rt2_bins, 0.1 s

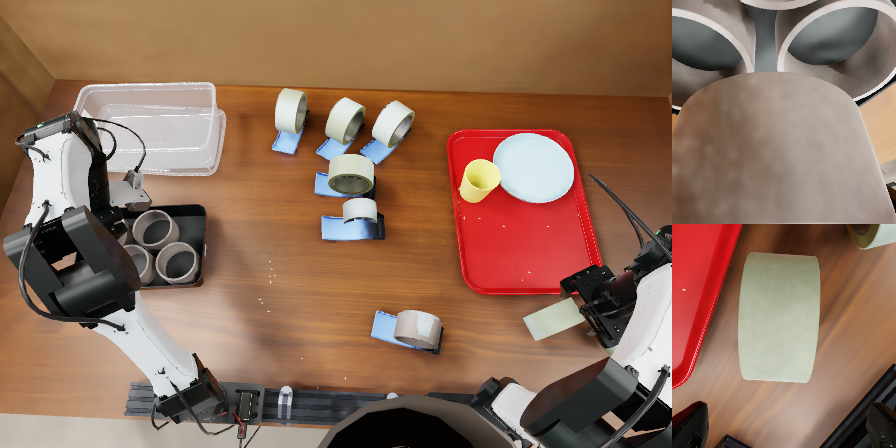R 170 -399 156, -1 1 -100, -89 -46 0, 71. L 290 489 138, -30 31 -90, -74 -68 1, 80. Camera 0 13 908, 39 2 -92, 5 -100 0

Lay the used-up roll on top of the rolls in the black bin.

0 128 128 129 128 128 128 57 128 128 128 128 128 128 146
